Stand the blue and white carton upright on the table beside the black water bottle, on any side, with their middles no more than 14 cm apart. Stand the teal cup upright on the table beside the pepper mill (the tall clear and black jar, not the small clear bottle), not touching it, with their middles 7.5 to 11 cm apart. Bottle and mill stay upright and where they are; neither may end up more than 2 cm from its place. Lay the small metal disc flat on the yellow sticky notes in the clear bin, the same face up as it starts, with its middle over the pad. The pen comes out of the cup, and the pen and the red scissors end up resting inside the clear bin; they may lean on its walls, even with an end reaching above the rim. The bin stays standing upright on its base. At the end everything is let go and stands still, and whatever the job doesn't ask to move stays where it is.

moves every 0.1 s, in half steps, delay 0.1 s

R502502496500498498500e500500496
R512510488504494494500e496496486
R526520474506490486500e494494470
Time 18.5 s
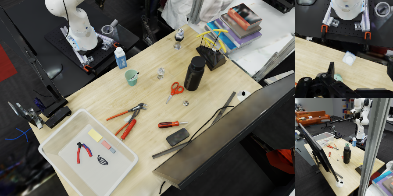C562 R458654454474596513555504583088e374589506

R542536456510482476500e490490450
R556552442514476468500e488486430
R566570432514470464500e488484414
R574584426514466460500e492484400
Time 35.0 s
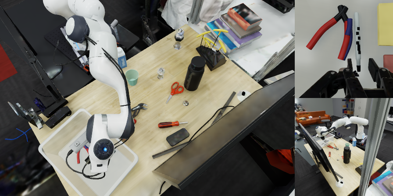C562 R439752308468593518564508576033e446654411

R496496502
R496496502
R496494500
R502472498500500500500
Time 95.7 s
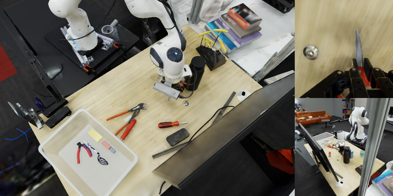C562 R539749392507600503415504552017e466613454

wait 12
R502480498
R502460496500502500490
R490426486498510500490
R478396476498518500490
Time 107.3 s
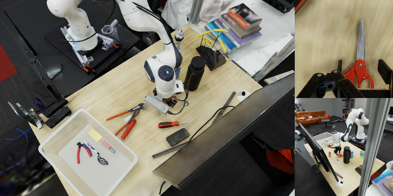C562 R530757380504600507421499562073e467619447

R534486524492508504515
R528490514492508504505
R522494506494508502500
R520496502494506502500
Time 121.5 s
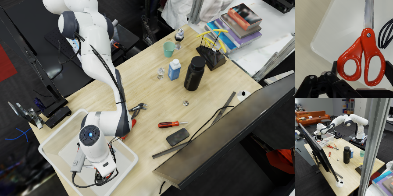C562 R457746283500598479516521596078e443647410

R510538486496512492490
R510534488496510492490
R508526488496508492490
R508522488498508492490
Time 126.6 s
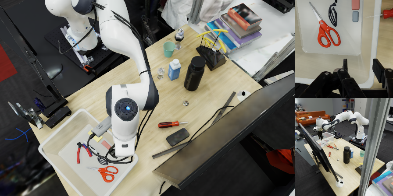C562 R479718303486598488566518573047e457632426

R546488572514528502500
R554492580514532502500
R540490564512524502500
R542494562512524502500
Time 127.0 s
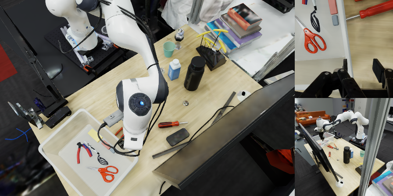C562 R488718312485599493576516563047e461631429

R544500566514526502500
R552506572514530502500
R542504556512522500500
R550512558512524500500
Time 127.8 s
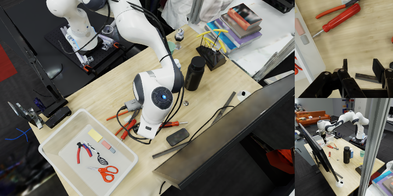C562 R503722328483599504590514542047e465633433

R558522560514526496500
R566526568514530496500
R552518554512522496500
R554520558512522498500
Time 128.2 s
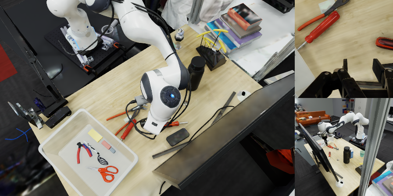C562 R510725334485599508594512531047e467635434

R558522562514526496500
R566526570514530496500
R552518556514522496500
R554520558512522496500
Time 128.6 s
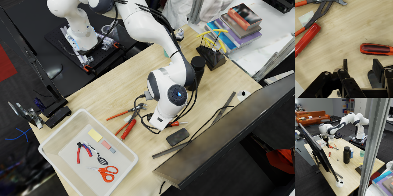C562 R519730342488598513598510518047e469637436

R558520560514524496500
R566524568514528496500
R552518556512520496500
R554520558512522496500
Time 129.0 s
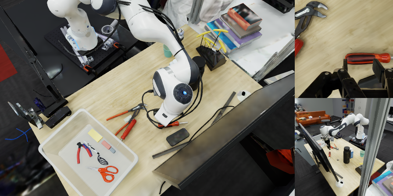C562 R528734349491598516600508506047e471639437

R558520560512524496500
R568524566514528494500
R554518552512520494500
R556522552510522494500
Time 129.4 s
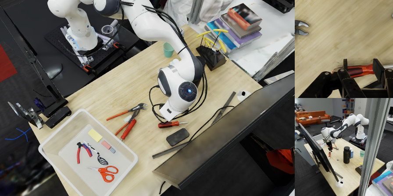C562 R535737356494598520600507495047e472641439

R560524554510526494500
R570528560510530492500
R556522548508522494500
R558526548506522494500
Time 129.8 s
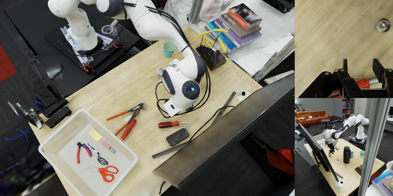C562 R542741364499597524598505483047e474643441

R562530550506526492500
R566532552508530490500
R560538552508530490500
R550538548508528492500
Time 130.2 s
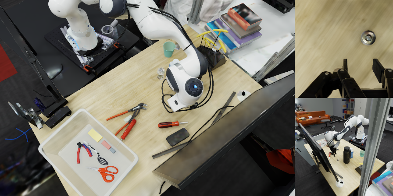C562 R552746371505597525595503469047e476645443

R540534542508526492500
R526522532506518494500
R518518526506514494500
R514516524506512494500
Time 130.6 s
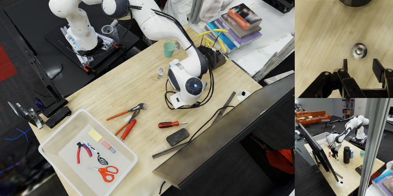C562 R557751375509596525592502460047e477647445

R512518524506512494500
R512518522506510494500
R510516522506510496500
R510514520506508496500
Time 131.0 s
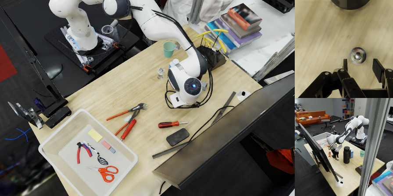C562 R558754376511596525590501455047e478648446

R508514520506506496500
R508516520506504494500
R508512518506504496500
R506506516504502496500
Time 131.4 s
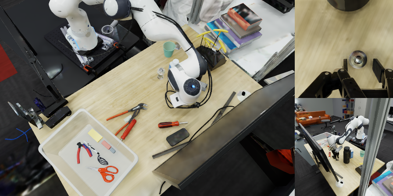C562 R559756377512596525589501454047e478649446

R506502514504502496500
R506498512504502496500
R506498512504502496500
R504498512506502496500
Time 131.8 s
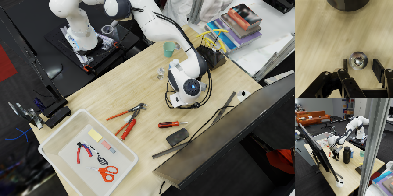C562 R559757378512596525589501454047e478649446

R504498512504502496500
R502496508
R500494506
R498494504
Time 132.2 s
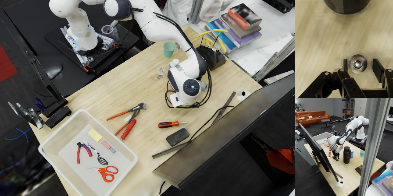C562 R560757379513596526588500453047e478649446

R498494504
R498494502
R498494500
R498496498
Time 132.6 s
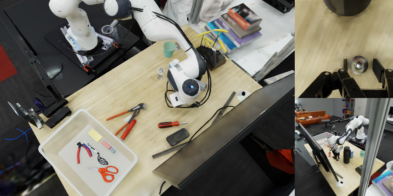C562 R560757379514595527588501452047e478648446

hold
hold
hold
hold
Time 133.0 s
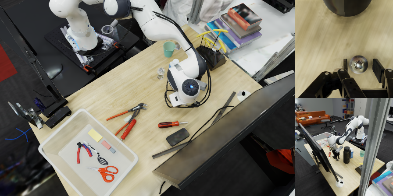C562 R559757379514595527588500452047e478648446

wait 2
R502506498
R502514500
R504518500
R502520500
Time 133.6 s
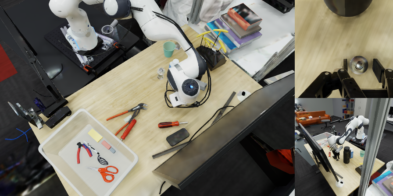C562 R560757380514595527588500453047e478648446

R502520498
R502522496
R502522494
R502522496
R502522496
R502524496500500502460
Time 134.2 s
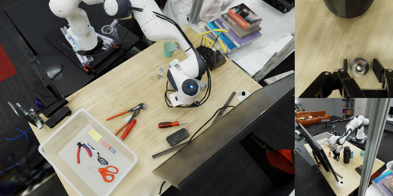C562 R560757380514595527588500453047e478648447

R502524496500500502460
R500524496500500502460
R500526498500500502466
R500526498500500502468
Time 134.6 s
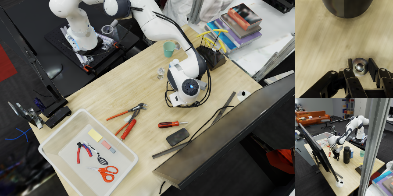C562 R560757380515595527588500453032e478648446

R500526498500500502468
R500526498500500502468
R500526498
R500526498
R500526498
R500526498
R500526498
R500526498
R500524496
R500524496
R500500500
R500500500500500500490
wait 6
R498488496
R494474492
R480454480500502504490
R464432466498504506490
R442424458500506508490
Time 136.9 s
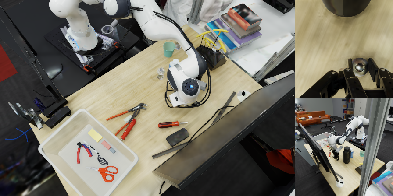C562 R560755378515595526588499452032e478647446

R424424456502506512490
R418430460502506512490
R414438462502504512490
R412444464504504512490
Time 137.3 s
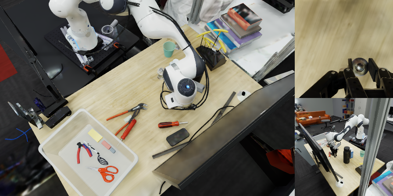C562 R550746369513596523586501449032e476641445

R410446464504502514490
R432458476504502510490
R432456474504502510490
R428456472502502510490
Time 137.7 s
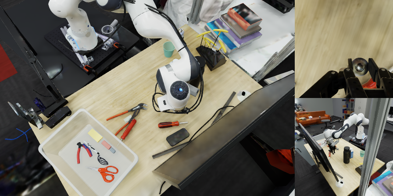C562 R540742362510597523584504447032e474637443

R420452464502500512490
R436456474504500510490
R434454472504500510490
R430452468504500510490
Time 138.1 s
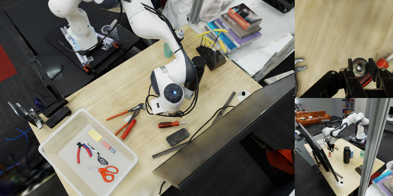C562 R532738357507597522584506446032e472634442

R422448462502502510490
R438454472502500508490
R436452472504500508490
R432450470504500510490
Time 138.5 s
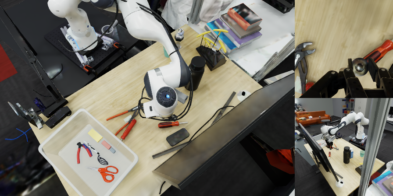C562 R523734350505598522583508445032e469633439

R424446462504500510490
R440454470502500508490
R440452468502500508490
R436450466502500510490
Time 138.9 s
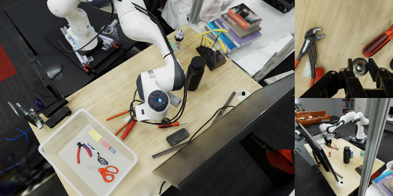C562 R513730345503598522582510444032e467631437

R428446460502500512490
R444452468504500510490
R442452464504500510490
R436450460502500510490
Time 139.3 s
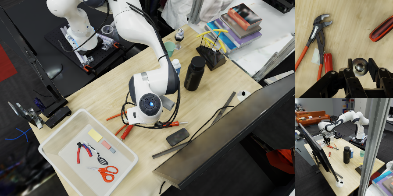C562 R505726340500598522581512443032e465630434

R428448454502500512490
R444456464502500510490
R440456464502500510490
R434458460502500512490
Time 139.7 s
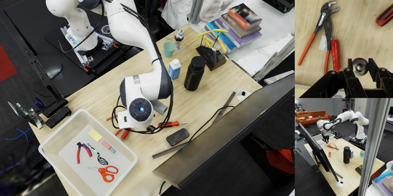C562 R496722333499598522580514442032e461630430

R424456454502500512490
R442464464502498512490
R436468462502498512490
R432470460500498514490
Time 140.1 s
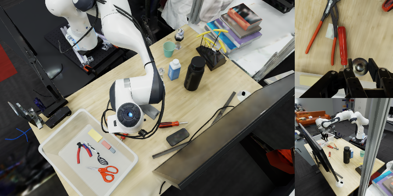C562 R486718328497597522579516441032e457630426

R422472454500500516490
R438476464502500514490
R432482464502500514490
R426486462502500514490
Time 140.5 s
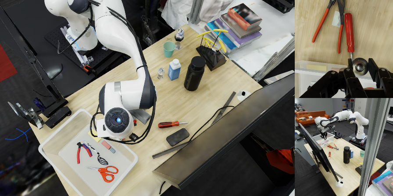C562 R477715322495597522578517440032e454631423

R414488460502500516490
R432488468502498514490
R428500474502500514490
R424508480502500514490
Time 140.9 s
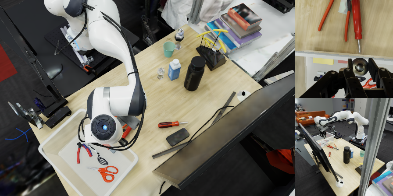C562 R466715318494597522577519439032e450632419

R414518484502500516490
R434512488502500514490
R434524498502502512490
R434534506500502512490
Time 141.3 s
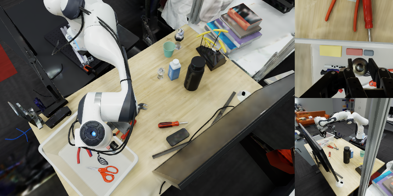C562 R456719316491597524575523438032e448634417

R426546512500502510490
R426556520498502510490
R430562530498504510490
R444554532498504508490
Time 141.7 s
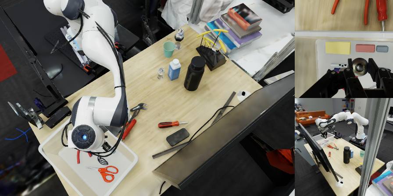C562 R446728318490596525574525437032e449634418

R456554538498504506490
R462554540
R472536530
R478536530
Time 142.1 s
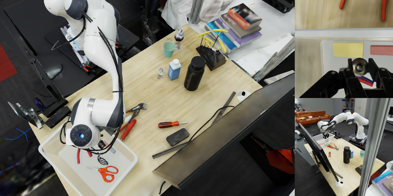C562 R439739324488596526572527436032e452634420

R484532524498502500490
R490524518
R494522514
R496522508
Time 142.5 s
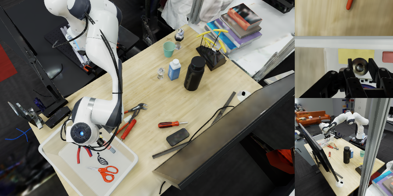C562 R437745329488595527572528436032e453634421

R498520506
R500514500
R500510498
R500510494
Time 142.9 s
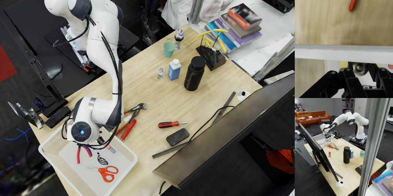C562 R436748331488595527572527436032e454634422

R500510494
R500510492
R500508492
R502508490
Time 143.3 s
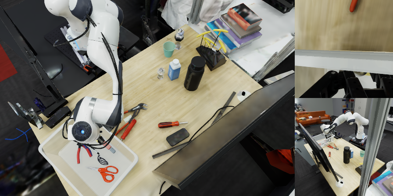C562 R436751332488595527572527436032e455635422

R502504490
R502500488
R502498488
R502498488
R502498488
R502498488
R502498488
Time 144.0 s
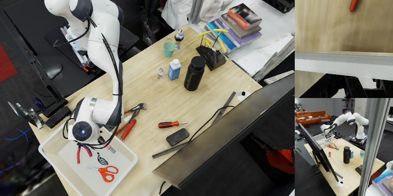C562 R436751332488596527572527436032e455635422

R500498490
R498498494
R498498496
R498498498
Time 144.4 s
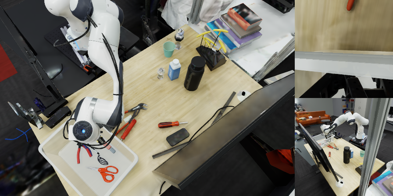C562 R436752331488596525572526435032e455635422

hold
hold
hold
hold
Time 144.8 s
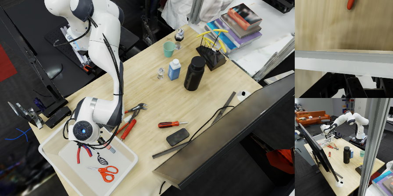C562 R436751331488596525572526435032e455635422

hold
R500498500500502500514
R502498500500502500513
R502498500500502500513
R502500500500502500506
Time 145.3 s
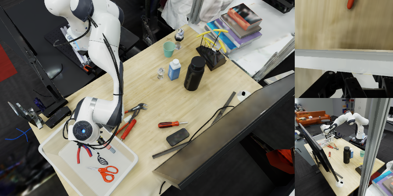C562 R436751330488596525572526435045e455635422

hold
hold
hold
hold
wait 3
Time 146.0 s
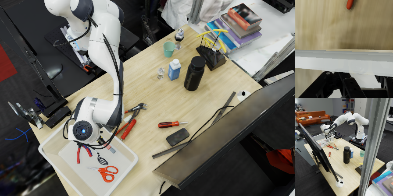C562 R436751330488596525571526435044e455635422

R504484496
R506466492
R516436480
R526410474
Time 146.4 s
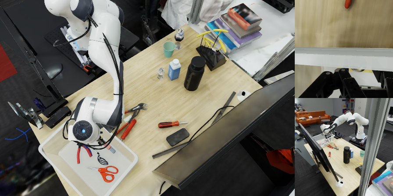C562 R437749329488596524571525434044e455635422

R540386464
R550372458
R550374456
R548384454
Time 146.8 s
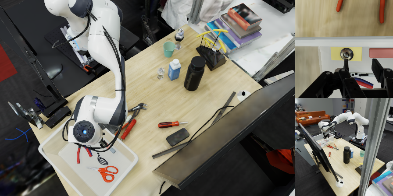C562 R445733322488597523571525434044e453634421

R538402458504500502540
R530418460504500502540
R522436466504498504540
R518452470504498504531
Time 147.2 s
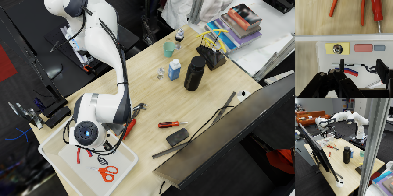C562 R452720317490597523571524434062e450633419

R506476480504498504521
R498492488504498506512
R492500494504498506500
R490502498504498504500
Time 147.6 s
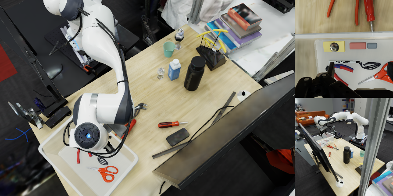C562 R454716314489597524571524434088e446635416

R490500500
R490498502
R492498502
R496498500
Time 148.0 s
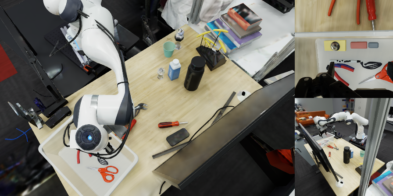C562 R453716314488596525571526435088e445636415

hold
hold
hold
hold
